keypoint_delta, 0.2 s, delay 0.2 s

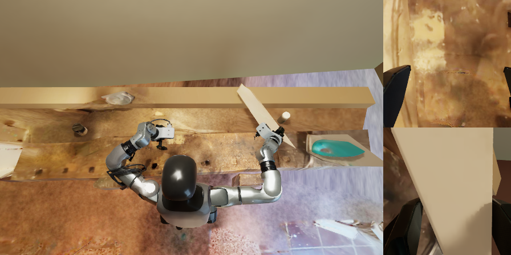R 406 912 335, 50 62 61, 50 -78 38, 52. L -132 944 304, 42 91 -3, -5 -1 -100, 81. Camera 1045, -1 93 37, 100 1 0

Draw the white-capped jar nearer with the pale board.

R528490477555462499529478474 L500500500500500496500500505
